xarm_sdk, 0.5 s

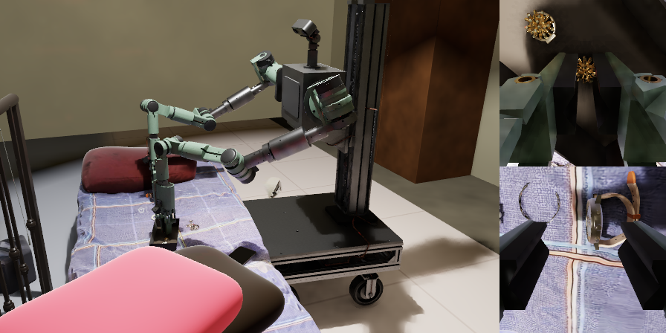R 686 -211 121, 4 16 -99, 14 -98 -15, 45. L 656 102 37, 0 0 -100, 62 -79 0, 9. Base. Camera 670 1672 858, -20 -92 -34, -98 22 0
right.set_servo_cartesian([686.4, -211.5, 120.9, -171.1, -3.4, 7.6])
right.set_gripper_position(503)
left.set_servo_cartesian([655.7, 101.9, 36.8, -179.9, 0.0, 38.2])
left.set_gripper_position(104)
base.move(0.0, 0.0, 0.0)

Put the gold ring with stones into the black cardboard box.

right.set_servo_cartesian([686.3, -211.3, 120.8, -171.0, -3.3, 7.7])
right.set_gripper_position(521)
left.set_servo_cartesian([655.4, 101.7, 31.3, -179.9, 0.0, 38.3])
left.set_gripper_position(273)
